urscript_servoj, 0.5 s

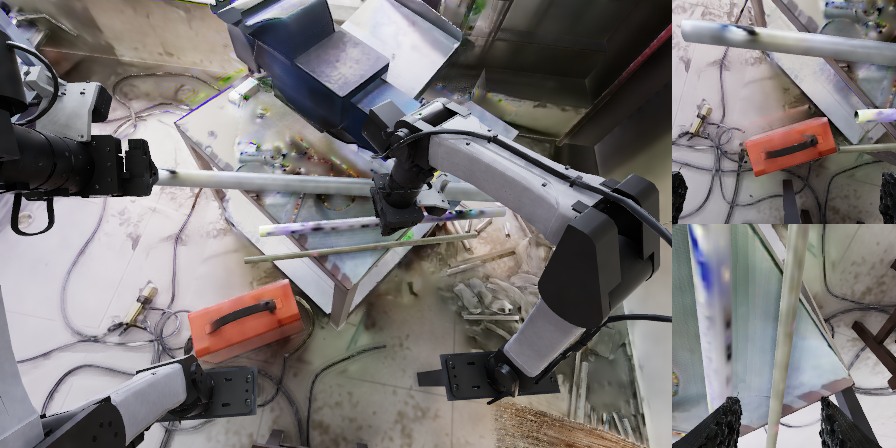R joints 31 107 88 -72 -9 112, 276 -78 100, -11 12 -99, -98 -16 9, 41. L joints 11 77 98 -85 6 10, 270 317 300, 45 -2 -89, -1 -100 2, 94. Camera -1 54 699, 42 -6 -90, -6 -100 3
servoj([0.5432, 1.8658, 1.5284, -1.2600, -0.1637, 1.9521]) # right
rq_move(143) # right
servoj([0.1954, 1.3370, 1.7151, -1.4841, 0.1128, 0.1675]) # left
rq_move(0) # left

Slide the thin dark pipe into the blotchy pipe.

servoj([0.5951, 1.9312, 1.4789, -1.1648, -0.1900, 2.0426]) # right
rq_move(158) # right
